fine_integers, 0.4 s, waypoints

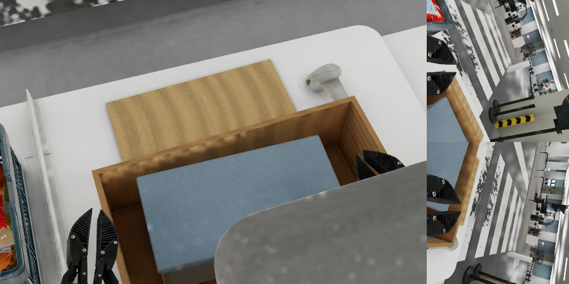R 404 -252 252, 95 17 -26, 21 -96 16, 11. L 436 156 261, 95 -24 -21, -30 -90 -33, 11. Camera 29 117 1069, 50 -17 -85, -32 -95 0
40379,-25185,25221,-24461,-4205,-19119,1085,43569,15645,26053,-22976,6963,-19275,1132

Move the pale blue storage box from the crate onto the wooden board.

42198,-26334,24103,-25287,-8658,-18112,937,45179,13992,24312,-22440,10487,-17263,1042
